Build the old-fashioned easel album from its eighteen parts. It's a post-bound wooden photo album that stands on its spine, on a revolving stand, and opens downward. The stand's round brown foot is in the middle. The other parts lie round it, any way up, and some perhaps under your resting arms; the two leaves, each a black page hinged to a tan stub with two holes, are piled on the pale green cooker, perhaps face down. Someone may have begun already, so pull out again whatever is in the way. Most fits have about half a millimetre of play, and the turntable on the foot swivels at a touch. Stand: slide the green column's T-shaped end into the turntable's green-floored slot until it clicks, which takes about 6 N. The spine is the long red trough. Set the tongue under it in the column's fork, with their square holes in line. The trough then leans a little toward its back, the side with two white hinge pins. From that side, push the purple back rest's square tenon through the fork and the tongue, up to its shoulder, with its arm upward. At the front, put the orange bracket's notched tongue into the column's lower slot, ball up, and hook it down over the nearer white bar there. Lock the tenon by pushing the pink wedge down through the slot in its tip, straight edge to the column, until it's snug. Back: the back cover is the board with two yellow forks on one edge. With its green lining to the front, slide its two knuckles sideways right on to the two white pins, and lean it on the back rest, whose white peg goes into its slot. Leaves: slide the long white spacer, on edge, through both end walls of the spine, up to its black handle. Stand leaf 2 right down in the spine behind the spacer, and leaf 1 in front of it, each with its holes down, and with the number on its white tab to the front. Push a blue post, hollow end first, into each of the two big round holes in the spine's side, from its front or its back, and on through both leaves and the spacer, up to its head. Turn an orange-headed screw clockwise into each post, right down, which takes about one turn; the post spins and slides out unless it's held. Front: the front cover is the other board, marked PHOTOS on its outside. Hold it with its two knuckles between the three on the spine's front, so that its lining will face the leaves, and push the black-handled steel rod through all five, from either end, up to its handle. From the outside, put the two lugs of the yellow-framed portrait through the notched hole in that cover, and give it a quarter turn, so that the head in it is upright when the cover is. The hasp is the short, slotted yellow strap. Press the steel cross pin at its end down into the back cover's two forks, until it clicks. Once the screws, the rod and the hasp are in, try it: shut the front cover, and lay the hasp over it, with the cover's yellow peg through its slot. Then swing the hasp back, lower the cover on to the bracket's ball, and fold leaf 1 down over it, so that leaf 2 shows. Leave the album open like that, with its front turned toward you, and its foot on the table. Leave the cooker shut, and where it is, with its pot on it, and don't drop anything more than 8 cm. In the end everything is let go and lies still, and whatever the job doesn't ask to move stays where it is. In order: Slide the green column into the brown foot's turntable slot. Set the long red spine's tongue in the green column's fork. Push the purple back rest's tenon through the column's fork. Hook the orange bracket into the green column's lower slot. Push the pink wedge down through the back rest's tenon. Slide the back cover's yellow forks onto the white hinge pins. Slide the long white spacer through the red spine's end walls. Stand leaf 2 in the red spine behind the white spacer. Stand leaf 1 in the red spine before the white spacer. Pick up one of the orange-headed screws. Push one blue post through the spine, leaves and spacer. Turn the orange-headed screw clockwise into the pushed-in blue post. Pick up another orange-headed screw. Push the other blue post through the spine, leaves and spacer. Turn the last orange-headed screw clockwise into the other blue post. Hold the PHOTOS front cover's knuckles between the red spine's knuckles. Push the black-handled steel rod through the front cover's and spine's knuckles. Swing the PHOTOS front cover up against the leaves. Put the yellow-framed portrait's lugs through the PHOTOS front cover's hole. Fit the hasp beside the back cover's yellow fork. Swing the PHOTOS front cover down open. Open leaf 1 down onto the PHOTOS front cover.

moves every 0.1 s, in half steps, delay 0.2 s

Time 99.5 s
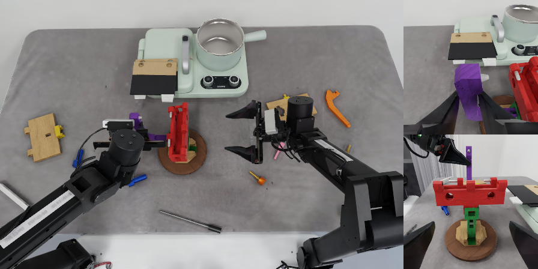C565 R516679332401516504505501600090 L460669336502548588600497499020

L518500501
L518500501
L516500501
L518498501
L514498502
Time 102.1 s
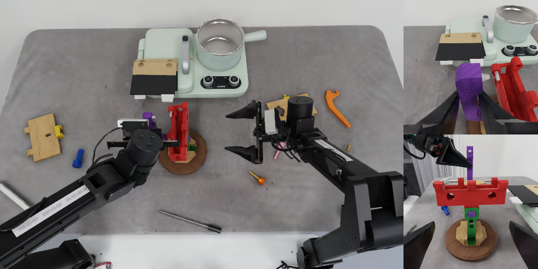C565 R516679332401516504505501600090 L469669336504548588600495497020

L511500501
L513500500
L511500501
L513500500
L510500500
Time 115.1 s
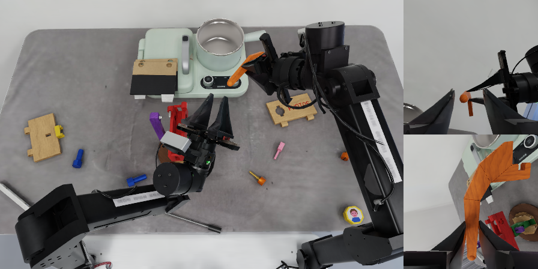C565 R522632351433553552538585463015 L509630332530455584572452449032

R490470490503502510490 L509502495
R497478500505502506490 L509500495
R501482504507502502490 L509500495
R501482504508502501490 L509500495
R502482506508502501490 L509502495
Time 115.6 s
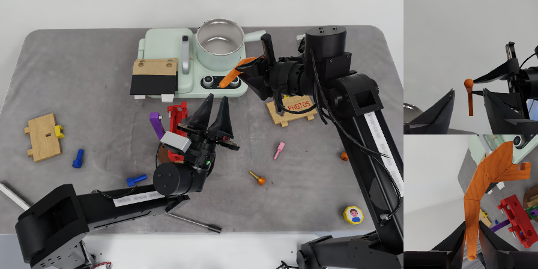C565 R519628347429549551531586460015 L509630332530455584572452449032

R502482506508502501490 L509500495
R502482506508502501490 L508502497
R501482504508502501490 L508502497
R502482506508502501490 L508502497
R502486503506502501490 L508502497
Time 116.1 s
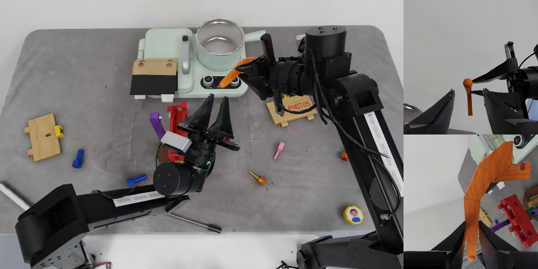C565 R519628348429548551530587460015 L509630332530455584572453449032

R502488503 L508502497
R502488503 L506500498
R502488503
R502488503
R502490503
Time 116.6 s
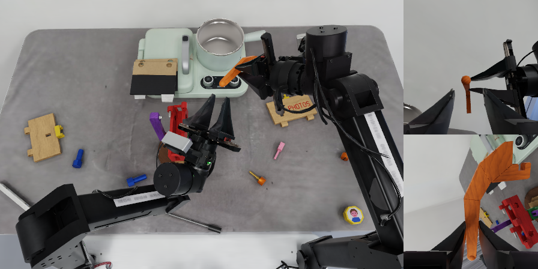C565 R519628348429548551530587461015 L510630331531455583571453448032

R502490503
R502490503
R501492502
R501494502
R501494502
R501494502
R501494502
R501496502
hold
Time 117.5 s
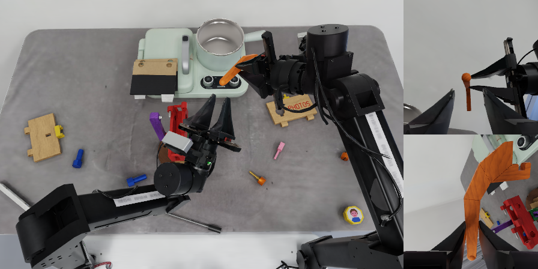C565 R519627348429547552530587462015 L510630331532455583571454448032

hold
hold
L505494516
L510488530
L507492525
L506494521497500500500
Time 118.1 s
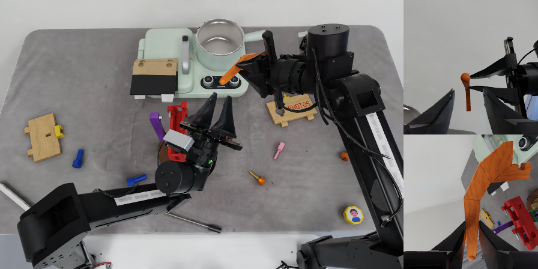C565 R519626348429547552530588462015 L511629334532454583572454448032

L507492522
L507492525
L506496521
L504496515
L503496513
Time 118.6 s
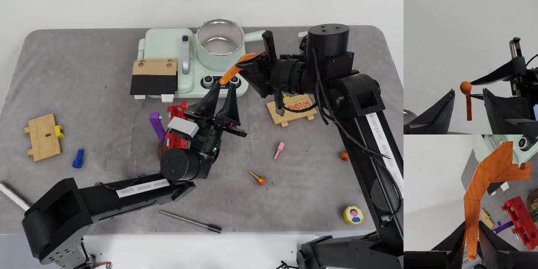C565 R519626348429547552530588462015 L513627339532455584572454448032

L501496514
L502496516
L502494516
L502498509
L499500506
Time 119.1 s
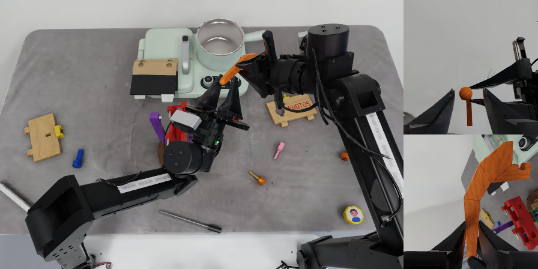C565 R519626348429547552530588462015 L514625342532455584572454448032

hold
hold
hold
hold
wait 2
L500500500500500500468
